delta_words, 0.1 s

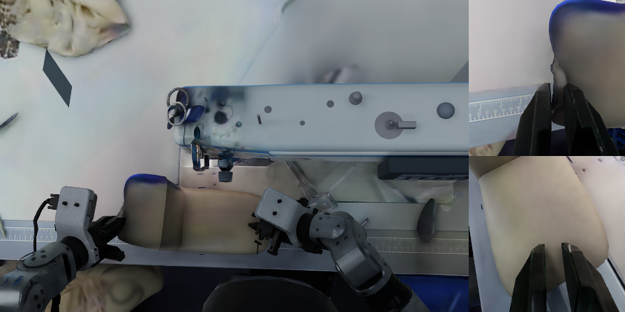R -51 844 19, -77 62 13, 37 28 89, 12. L -271 774 18, 28 85 43, 96 -25 -14, 9. Camera 861, -10 98 15, 99 10 0

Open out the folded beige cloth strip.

R right 3 down 5 near 2 tipnear 1 cw 1 tipright 1 close 1 L left 21 down 13 near 2 tipnear 1 ccw 1 tipleft 2 close 9
